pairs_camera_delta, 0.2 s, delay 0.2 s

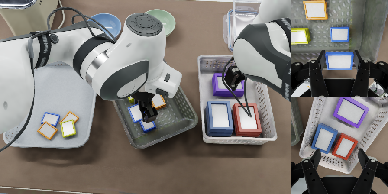R 275 -39 805, 1 48 88, 91 -36 18, 77. L -10 38 834, -3 51 86, 38 80 -46, 57. Camera 858, -1 -48 -88

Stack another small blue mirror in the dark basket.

R: position x=+0 y=+0 z=+0 rotation rx=+0.0 ry=+0.0 rz=+0.0 | L: position x=+26 y=+18 z=+49 rotation rx=+0.0 ry=-2.8 rz=+0.4 grip=-16
